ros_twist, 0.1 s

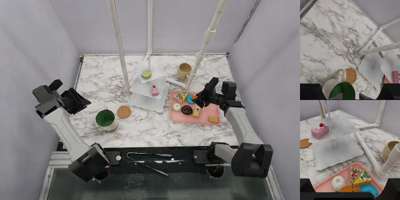R 290 -223 153, 57 68 -46, 76 -65 -1, 42. L 210 344 243, 68 -23 -69, 31 -77 56, 32. Camera -167 42 961, 49 -1 -87, -1 -100 0

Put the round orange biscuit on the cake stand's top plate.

right_twist: {linear: {x: 0.105, y: 0.128, z: 0.137}, angular: {x: 0.13, y: -0.04, z: 0.31}}
right_gripper: {position: 0.036}
left_twist: {linear: {x: 0.000, y: 0.000, z: 0.000}, angular: {x: 0.00, y: 0.00, z: 0.00}}
left_gripper: {position: 0.032}
